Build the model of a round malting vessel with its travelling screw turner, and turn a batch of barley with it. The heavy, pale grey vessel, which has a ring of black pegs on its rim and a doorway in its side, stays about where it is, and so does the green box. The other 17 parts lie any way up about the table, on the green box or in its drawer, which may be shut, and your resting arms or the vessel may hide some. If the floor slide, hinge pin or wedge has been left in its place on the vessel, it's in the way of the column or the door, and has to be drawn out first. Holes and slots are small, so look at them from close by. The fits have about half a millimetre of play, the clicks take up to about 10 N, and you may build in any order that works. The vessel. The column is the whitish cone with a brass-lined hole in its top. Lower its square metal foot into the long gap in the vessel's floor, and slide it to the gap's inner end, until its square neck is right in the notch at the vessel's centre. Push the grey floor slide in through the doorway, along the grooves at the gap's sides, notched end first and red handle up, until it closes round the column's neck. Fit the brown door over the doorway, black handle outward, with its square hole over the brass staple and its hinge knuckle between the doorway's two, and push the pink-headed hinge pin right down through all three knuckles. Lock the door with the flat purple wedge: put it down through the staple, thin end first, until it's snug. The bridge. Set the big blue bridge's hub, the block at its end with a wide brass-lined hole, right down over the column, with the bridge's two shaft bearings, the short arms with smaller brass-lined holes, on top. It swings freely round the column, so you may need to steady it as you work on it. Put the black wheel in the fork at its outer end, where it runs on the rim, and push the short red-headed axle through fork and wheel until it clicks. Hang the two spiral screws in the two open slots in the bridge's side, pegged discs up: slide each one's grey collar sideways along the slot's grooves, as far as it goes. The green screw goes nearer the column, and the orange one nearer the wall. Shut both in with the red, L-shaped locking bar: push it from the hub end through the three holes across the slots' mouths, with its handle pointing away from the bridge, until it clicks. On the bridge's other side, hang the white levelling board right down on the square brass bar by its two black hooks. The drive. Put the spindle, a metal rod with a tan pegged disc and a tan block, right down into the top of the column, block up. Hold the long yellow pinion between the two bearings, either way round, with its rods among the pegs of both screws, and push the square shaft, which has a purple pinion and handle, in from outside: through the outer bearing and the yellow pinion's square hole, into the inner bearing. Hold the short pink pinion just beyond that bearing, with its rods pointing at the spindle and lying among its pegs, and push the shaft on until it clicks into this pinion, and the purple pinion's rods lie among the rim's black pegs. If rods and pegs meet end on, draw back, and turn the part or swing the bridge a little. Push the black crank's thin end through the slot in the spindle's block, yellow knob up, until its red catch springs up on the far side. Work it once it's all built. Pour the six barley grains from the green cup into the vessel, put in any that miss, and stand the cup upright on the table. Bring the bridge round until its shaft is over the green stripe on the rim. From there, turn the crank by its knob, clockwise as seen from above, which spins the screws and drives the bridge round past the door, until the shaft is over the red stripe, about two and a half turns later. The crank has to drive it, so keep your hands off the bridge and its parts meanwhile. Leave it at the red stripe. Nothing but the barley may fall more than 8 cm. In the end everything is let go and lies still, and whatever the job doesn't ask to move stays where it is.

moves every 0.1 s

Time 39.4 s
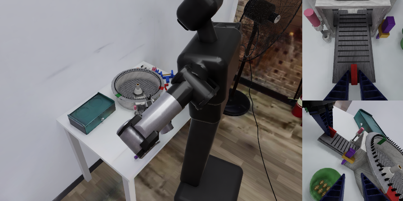C544 R521737498411535472456443569030e615668557 L495752469482573566596499528019e482664373

hold
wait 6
L502493493
L503485487
L504490483504500502492
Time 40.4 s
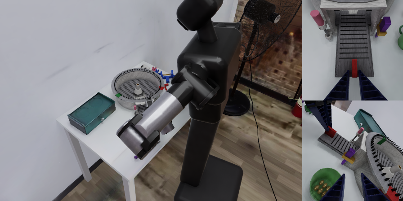C544 R521737498411535472456443569030e615668557 L496748466481571568596500527017e483662370

L506497484507500503492
L506504483506500501495
L502504488505500501489
L500505489504499502490
